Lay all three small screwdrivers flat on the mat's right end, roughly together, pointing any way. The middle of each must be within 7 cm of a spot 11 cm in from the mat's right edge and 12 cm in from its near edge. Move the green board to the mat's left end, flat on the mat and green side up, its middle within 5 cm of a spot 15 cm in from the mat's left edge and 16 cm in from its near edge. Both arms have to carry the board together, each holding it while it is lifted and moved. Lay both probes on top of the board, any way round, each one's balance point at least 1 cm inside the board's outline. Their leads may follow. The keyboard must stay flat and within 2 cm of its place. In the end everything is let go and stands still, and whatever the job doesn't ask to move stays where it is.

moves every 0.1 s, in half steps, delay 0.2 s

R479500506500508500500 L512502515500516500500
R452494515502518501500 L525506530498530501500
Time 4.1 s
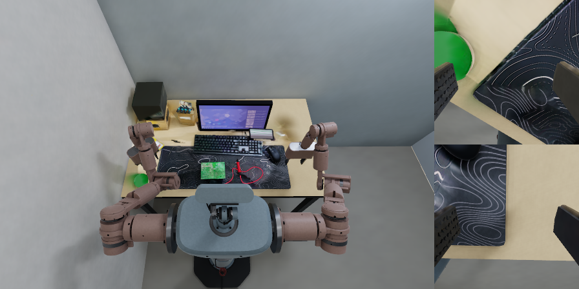C560 R607798396500600500600500503082e625765352 L398797397499600502575500566082e422765354

R417492521501530502500 L543510550498550501487
R395490527501540502500e424486531 L555512566498564501487
R377488528501546504500e411482531 L562514574498572501484
R372486525499548504500 L564514576498576499488e467472530
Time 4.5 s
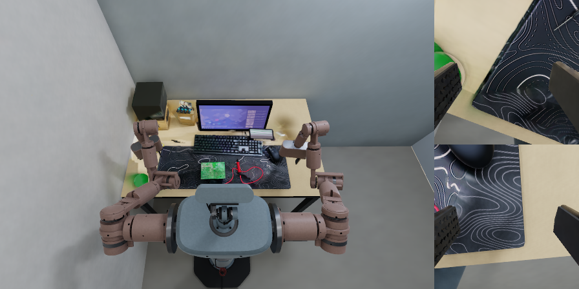C560 R594798399501600499598499480082e614764355 L406799407499600502593501537071e421762357

R368484520497552505493 L564520580498574499485e458464536
R365482516498556507493 L558526582496574501488
R368482511498558509490 L536548579498556501490
R365480506499560511492 L516568574498538501494
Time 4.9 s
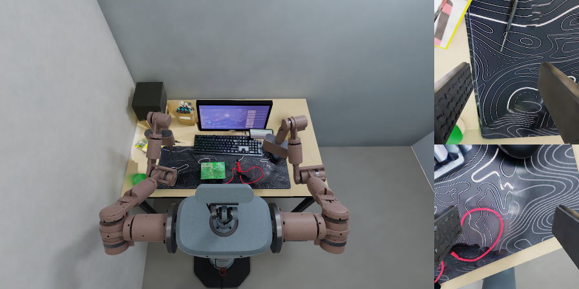C560 R565796402498600497579500439075e590761359 L422804426501600501597500475050e417755363

R364480502497562511488e400474490 L497564551499518502500
R365478500495564512490e407472486 L489550528e473480514
R368476497497564513486 L491528513e473492507
R368476495498566515489 L490512501
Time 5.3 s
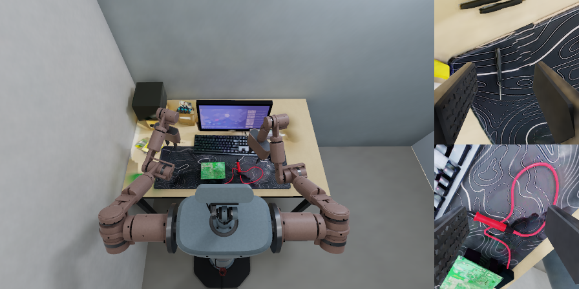C560 R540793403491600497541501409060e569757356 L424815436500600501593500462046e414748368

R378478494495562514488 L493504496
R383478491495558514490e454478484 L497504497
R411480493499542511491e490488501 L497504497
R444488499500526506494 L497504497
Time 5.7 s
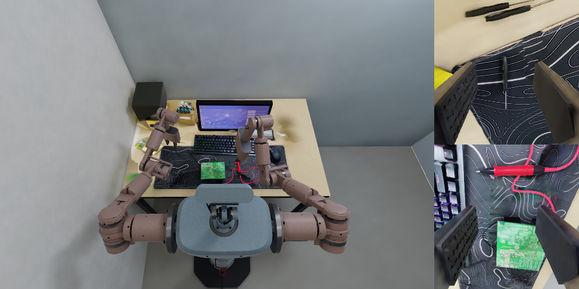C560 R516790401482598500496500400045e556753352 L423815436500600501593501462046e412747368

R469490502501514504500 L497504497
R488492503 Le487502499
R495492504 Le488500501
R497494503
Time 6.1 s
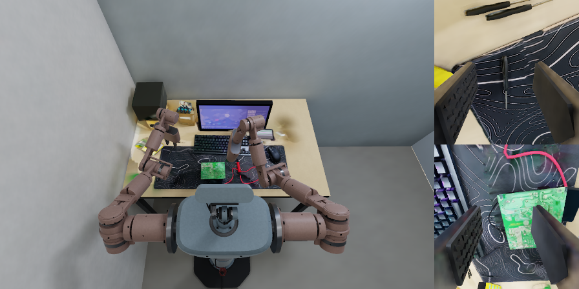C560 R511790401481598502487499401042e555752352 L423815436500600500593500463046e411747368

R497494503
R497496503
R499496502
hold
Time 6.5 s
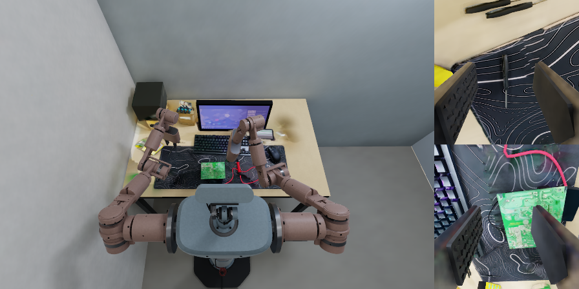C560 R511790401481598502487500401042e555752352 L422815436500600500593500463046e410747369

hold
hold
L499520498499496498476
L496540495498494499476
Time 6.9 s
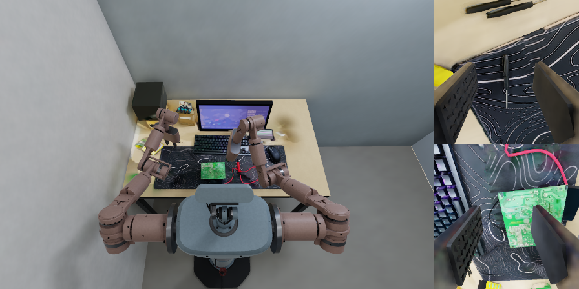C560 R511790401481598502487500401042e555752352 L422815436499600500593501463046e410748368

L496544495498496501485
L496540495498498501492
L499526496
L499516498
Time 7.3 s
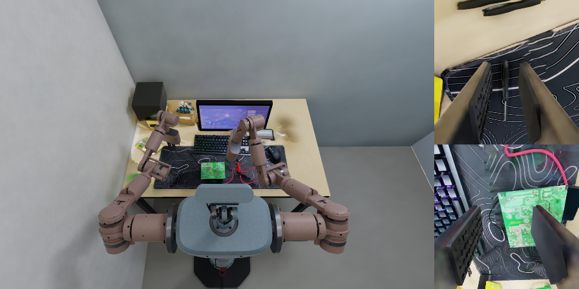C560 R511790401481598502487500401041e555752352 L422823436500600500594500466019e410749368

L500508500
L500506500e485502500
L500504500500500500481e485502500
L498502499500500500481
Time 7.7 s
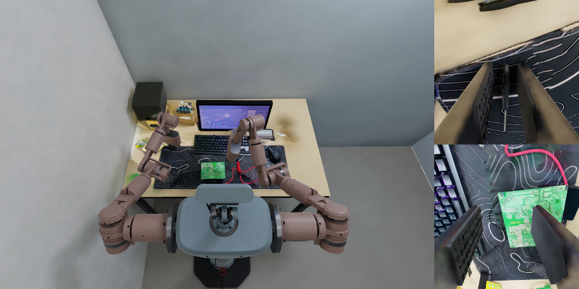C560 R511790401481598502487500401041e555752352 L422825436500600500594500466019e409749367

L500500500500500500495
L500500500500500500495
L500500500500500500495
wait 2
L499484498
L501468496
L503464497
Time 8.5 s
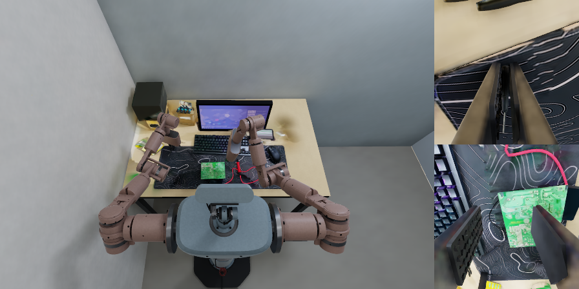C560 R511790401481598502487500401041e555752352 L422824435500600499594500466006e408749368

L503466497
L502480499
L501494502
hold
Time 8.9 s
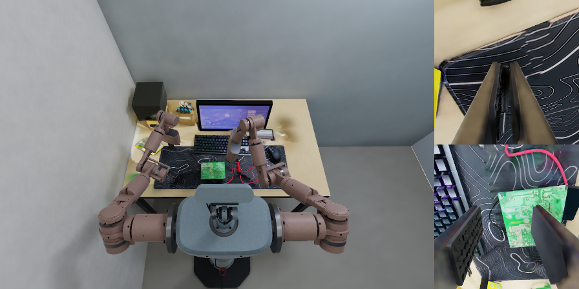C560 R511790401481598502487500401041e555752352 L422819434500600499594500466006e408749368

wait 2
L514482490500488500495
L528464480499478498495
L550446470499464496495
L570434460498450494495
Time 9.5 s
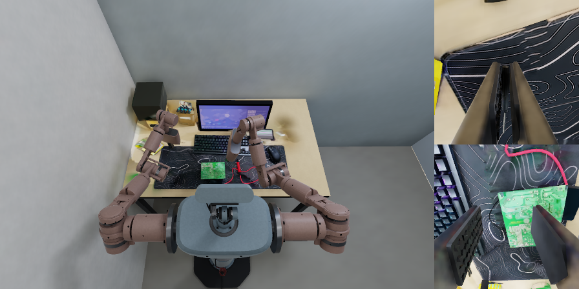C560 R511790401481598502487500401041e555752352 L424815432500600499597500475006e410750367

L591442452496440493495
L607450452495434491495e565508486
L620468453495432491495e567508481
L620482454494430493495
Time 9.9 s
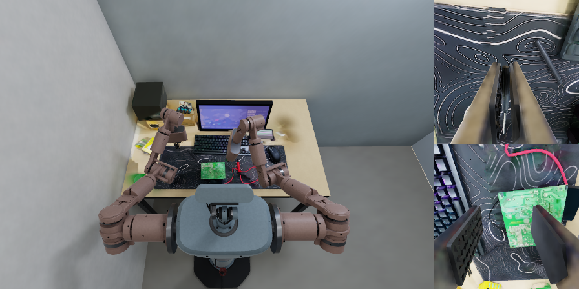C560 R511790401481598502487500401041e555752352 L441803424506600498598495521006e422752365

L626488453492430492495
L625488455492430492495
L623490456490432492495
L619490457488432493495
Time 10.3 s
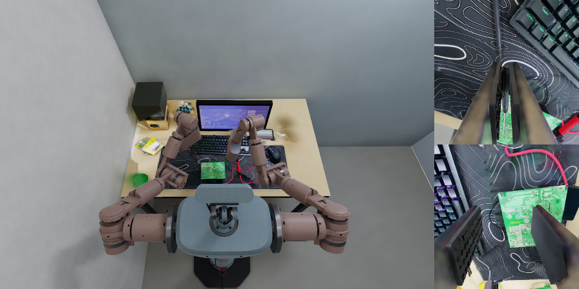C560 R511790401481598502487500401041e555752352 L467799414513599498570492571006e433752361

L609490460488436495495
L601490462490442494495
L577494471493458496495
L552496479495472497495e497484511
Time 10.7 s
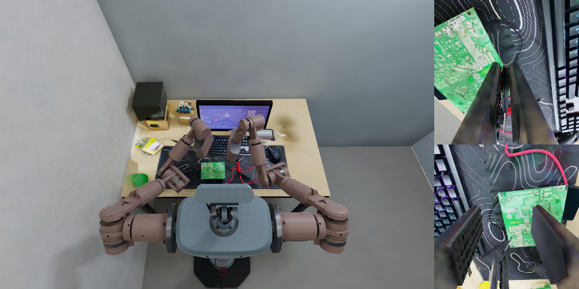C560 R511790401481598502487500401041e555752352 L490797406519598497525498597006e435751362

L525498491498486501495
L506500498
hold
hold
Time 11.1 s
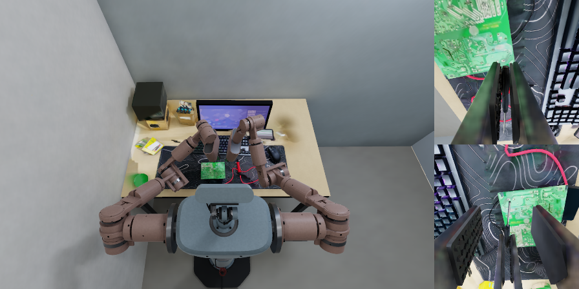C560 R511790401481598502487500401041e555752352 L497797403521598497513500599006e435749363

hold
R483514498501500502484
R466530499501498502484
R473536499501498502486e518510503
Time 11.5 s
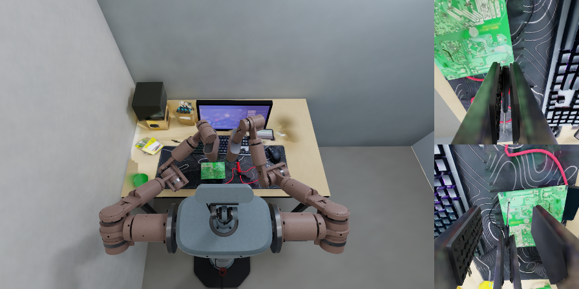C560 R510789402480598504486501401033e555752352 L497797403521598497513500599006e435749363

R485538498500500500491e524514506
R496522501499498498478
R500508500500500500480
hold
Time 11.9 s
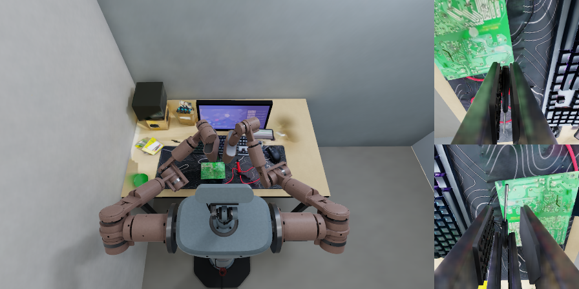C560 R505796401479598503487501401005e557753352 L497797403521598497514500599006e435749363

hold
hold
hold
hold
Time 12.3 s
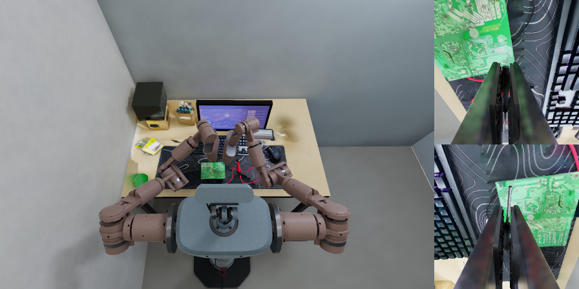C560 R505796401479598504487501401005e557754352 L497797403521598497514500599009e435749363

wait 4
L500500500500500500515
L500500500500500500515
L498500501500500500508
hold
hold
hold
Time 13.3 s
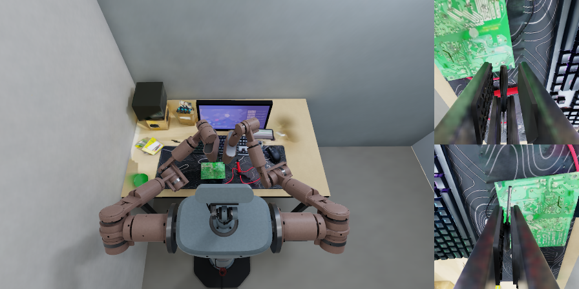C560 R505796401479598503487501401005e559755352 L497797403521598497513500599020e434749363

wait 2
R523498500 L478498504500500500506
R546496500 L455496508500500500506
R578502497500498500497e567526519 L424502527502502501506
R598506496e588534519 L406508544505504505500e414490528
R618516492499496498497 L394514560507504509500e409478531
R620524484499494498497 L389516572507504511500
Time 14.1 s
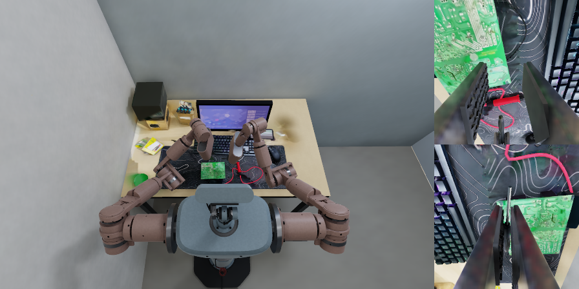C560 R519796400478598503488500401005e569759353 L484797408520598499515498599029e426749366

R623530479499494498497 L390518574507502511500
R623532479500494500497 L392520573507504511500
R623532479500494500497 L392520573507504511500
R622530477499494498497 L392518573507504511500
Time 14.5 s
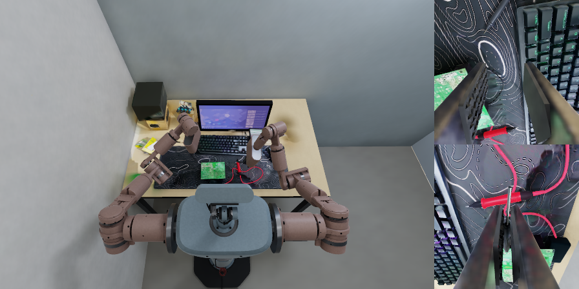C560 R543801396478598502494500400005e587768352 L463801422512599503521494598029e411745370

R620532477499494498497e613526475 L391516571507504511505
R619534480500494500497e618520470 L391516571507502511505
R610540484 L396524568507502509500
R596546488499498498497 L402530564506502507500
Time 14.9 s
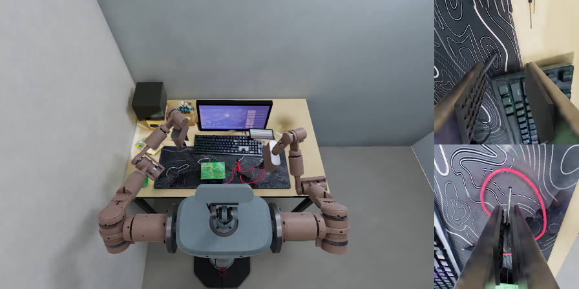C560 R567807391478598500500500400005e607774347 L441805437506600508526491596034e403740372

R569542494 L417542552504500505500
R543536497 L427552543501500504500e510486506
R520520499e533500485 L446548529e516488504
R506506498e524494496 L468538519
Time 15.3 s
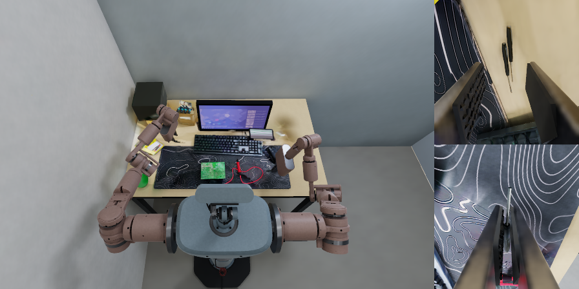C560 R581815390479598500502500400005e620777341 L422814449501599511528489595034e399736374

L488518510
L497504503
hold
hold
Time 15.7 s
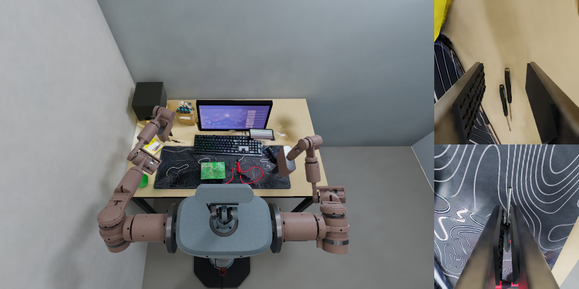C560 R582816390479598500501500400005e623777339 L417819451500599510527490596034e401734374

hold
hold
R500516500 L504516501502500499488
R500532500 L506532500502500499488
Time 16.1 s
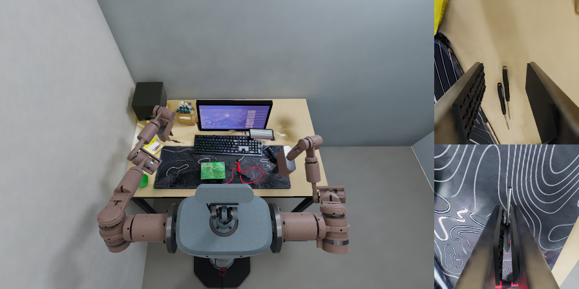C560 R582816390479598500501500400005e623777339 L417819452501599511527490596034e402734374

R499540496 L504536499500500500493
R499540496 L503534497
R499524498500500500514 L502522499
R499508498500500500511 L500514500
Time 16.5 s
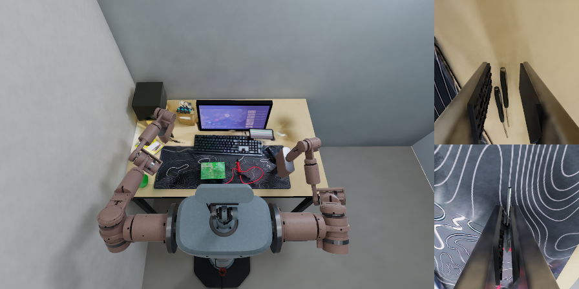C560 R582822390478598500501501400005e624778337 L419824452502599512527488596022e403735374

L500508500
Re515492502 L500506500
R500478500e514486515 L500502500500500500479
R500456500 L500500500500500500479
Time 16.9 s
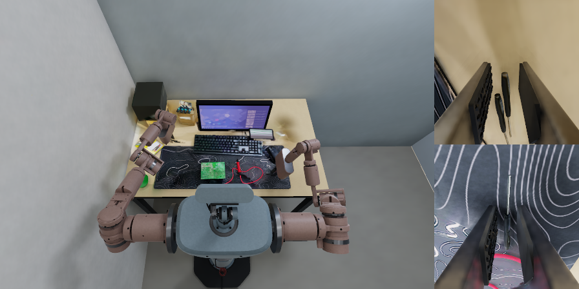C560 R581824389478598500501500400016e624778336 L419826452502599512527488596021e404735374

R495450504 L500502500500500500495
R495452504 L500502500500500500495
R496472501 L501484498500500500495
R498490501 L501468496
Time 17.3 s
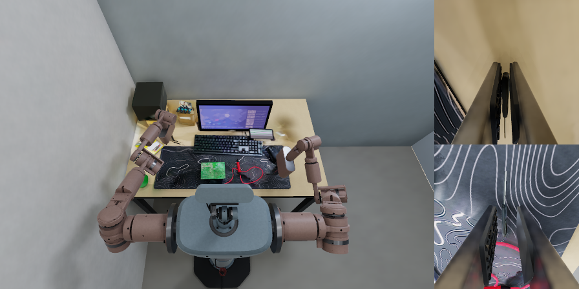C560 R582816389479598499501499400016e625776339 L419826452502599512527488595005e404735374

L501464498
Re516492504 L499466498
Re515492502 L502480499
L500494500
